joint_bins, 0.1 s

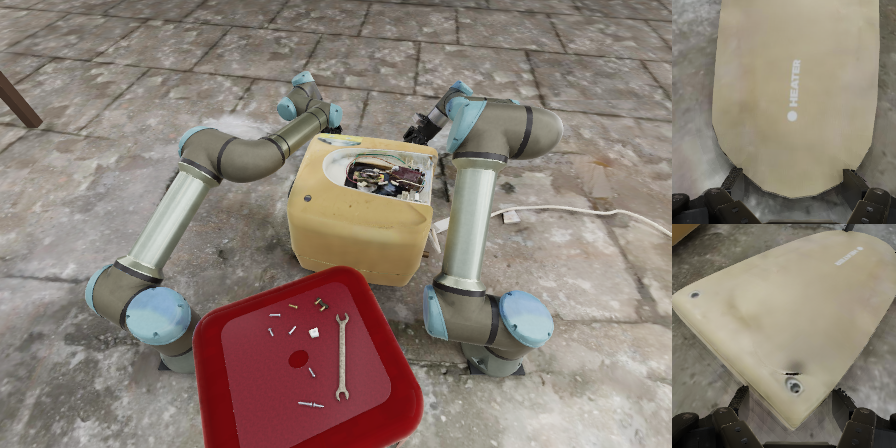R joints 80 -41 66 -98 -59 60, 741 -256 32, -15 55 -82, 96 27 0, 70. L joints 63 -21 31 -102 -118 -92, 800 12 14, -19 -43 -88, -91 40 0, 80. Camera -271 1 888, 61 1 -79, 1 -100 -1

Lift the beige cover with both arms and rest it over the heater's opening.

128 128 128 128 128 128 204 128 128 128 128 128 128 234
